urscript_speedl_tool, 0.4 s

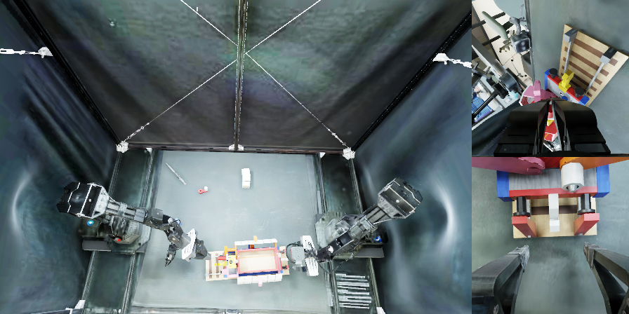R 272 1192 118, -53 85 -5, -6 3 100, 61. L -82 1110 113, 66 57 -48, -6 69 72, 0. Camera 1235, 2 89 45, 100 -2 0

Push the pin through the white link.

speedl(in_tool([0.011, -0.002, 0.004, 0.01, 0.02, 0.01]), a=5) # right
rq_move(4) # right
speedl(in_tool([0.000, -0.002, 0.002, 0.00, -0.02, -0.03]), a=5) # left
rq_move(255) # left
